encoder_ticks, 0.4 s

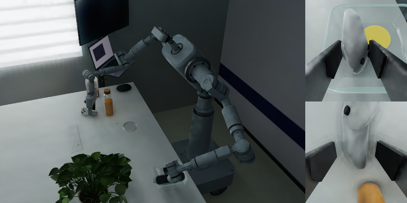R joints -7 66 54 -71 36 93 49, 748 -352 37, 10 -5 -99, -46 -89 0, 68. L joints 9 19 -18 -90 -123 60 102, 468 466 52, -8 -67 -74, -99 12 0, 46. Base. Head 0 60. Camera 918 1518 1373, -28 -78 -56, -94 34 0
1968,2796,2660,1244,2453,3111,2606,68,2154,2261,1843,1024,647,2735,3209,46,0,0,2048,2048,2729

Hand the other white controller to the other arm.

1962,2802,2658,1263,2447,3091,2596,26,2165,2274,1850,1045,639,2727,3231,61,0,0,2048,2047,2730
